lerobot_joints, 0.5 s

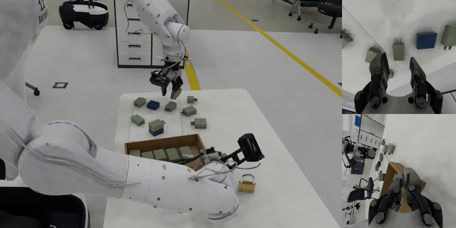R joints -34 -78 75 -32 -19 -39 62, 543 -86 72, 28 88 -39, 38 -48 -79, 0. L joints -21 -59 52 -68 84 -43 25, 446 285 73, -10 -12 -99, -79 61 0, 50. Camera 344 -656 612, 10 83 -55, 99 -12 0
{"right_j1.pos": -33.6, "right_j2.pos": -78.2, "right_j3.pos": 75.1, "right_j4.pos": -32.3, "right_j5.pos": -19.3, "right_j6.pos": -39.3, "right_j7.pos": 61.8, "right_grip.pos": 0, "left_j1.pos": -21.1, "left_j2.pos": -59.0, "left_j3.pos": 52.2, "left_j4.pos": -67.5, "left_j5.pos": 83.6, "left_j6.pos": -43.1, "left_j7.pos": 25.4, "left_grip.pos": 41}

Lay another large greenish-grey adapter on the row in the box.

{"right_j1.pos": -33.9, "right_j2.pos": -78.1, "right_j3.pos": 74.9, "right_j4.pos": -32.1, "right_j5.pos": -19.6, "right_j6.pos": -38.8, "right_j7.pos": 62.1, "right_grip.pos": 0, "left_j1.pos": -17.3, "left_j2.pos": -61.2, "left_j3.pos": 52.2, "left_j4.pos": -63.4, "left_j5.pos": 83.3, "left_j6.pos": -41.1, "left_j7.pos": 25.7, "left_grip.pos": 42}
